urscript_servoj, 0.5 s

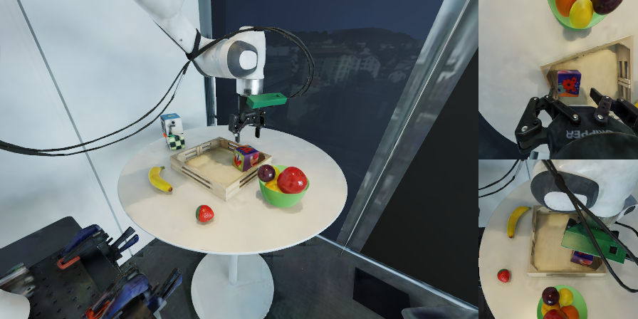R joints -6 34 -1 -88 0 123 -73, 700 -84 124, 1 -2 -100, -92 40 -1, 88. Camera 155 -410 397, 72 48 -49, 57 -82 3
servoj([-0.0990, 0.6000, -0.0200, -1.5413, 0.0015, 2.1531, -1.2691])
rq_move(0)

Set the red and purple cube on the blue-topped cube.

servoj([-0.0995, 0.6139, -0.0182, -1.5250, 0.0181, 2.1413, -1.2965])
